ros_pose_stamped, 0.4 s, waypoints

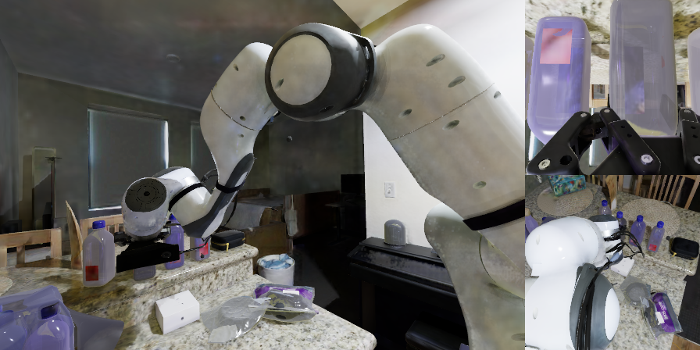R 776 206 222, 85 -21 -49, 23 97 -1, 54. Camera 41 400 417, 72 -70 1, -70 -72 -2
pose: {position: {x: 0.7758, y: 0.2060, z: 0.2220}, orientation: {x: 0.100, y: 0.856, z: -0.064, w: 0.503}}
gripper: {position: 0.0536}

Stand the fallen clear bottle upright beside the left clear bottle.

pose: {position: {x: 0.7901, y: 0.2124, z: 0.2261}, orientation: {x: 0.096, y: 0.845, z: -0.059, w: 0.524}}
gripper: {position: 0.0141}
